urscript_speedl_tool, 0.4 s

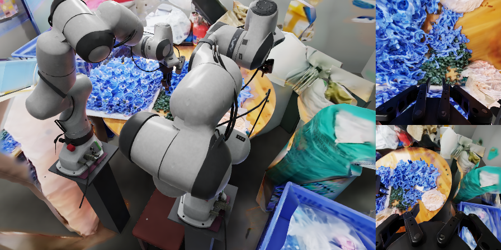R 252 512 811, 16 87 47, 93 2 -36, 88. L -111 771 1078, 1 100 4, -21 4 -98, 36. Camera 920, 0 71 71, 100 0 0

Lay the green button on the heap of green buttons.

speedl(in_tool([0.000, 0.000, 0.000, 0.00, 0.00, 0.00]), a=5) # right
rq_move(0) # right
speedl(in_tool([-0.004, 0.019, -0.021, -0.01, 0.01, 0.00]), a=5) # left
rq_move(151) # left
